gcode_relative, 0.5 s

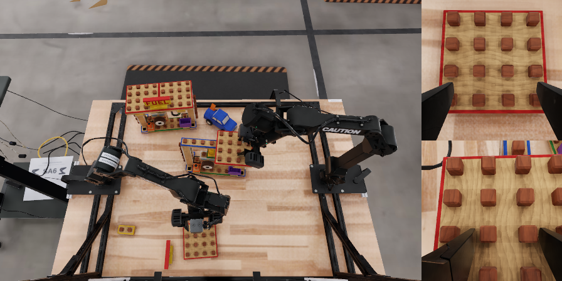R 47 -88 251, 3 55 -83, 100 -9 -2, 53. L -197 65 64, -47 -3 -88, -7 100 0, 70. Camera -296 6 1050, 42 1 -91, 0 -100 -1

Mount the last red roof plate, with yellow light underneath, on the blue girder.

T1 G91 G1 X39.0 Y-16.6 Z49.0 A-0.1 B-0.1 C0.0 S52.0
T2 G91 G1 X0.0 Y0.0 Z0.0 A0.0 B0.0 C0.0 S70.2
